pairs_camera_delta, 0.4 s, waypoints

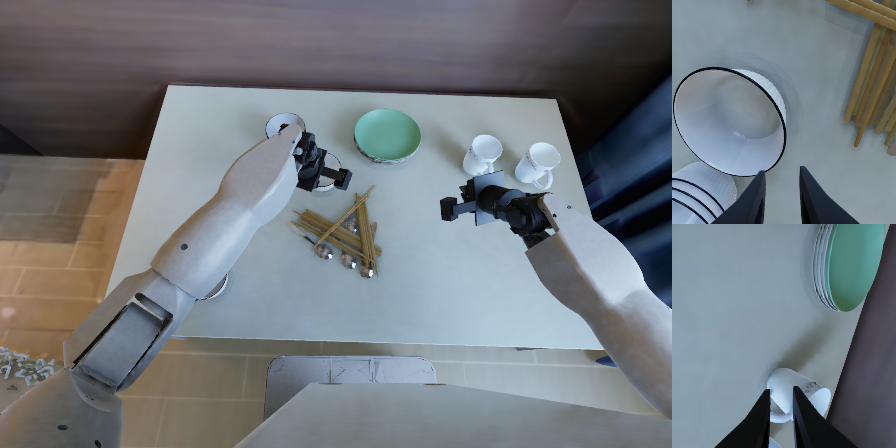R 293 -75 752, -19 -27 94, -19 -93 -31, 14. L -61 -114 835, 7 17 98, -34 93 -13, 21. Base. Head 0 67. Camera 841, 1 -39 -92

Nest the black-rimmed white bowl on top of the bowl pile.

R: grip=+1 | L: position x=-10 y=+10 z=+45 rotation rx=-0.6 ry=-0.7 rz=-0.2 grip=+10 | head pan=+0.0 tilt=+0.1
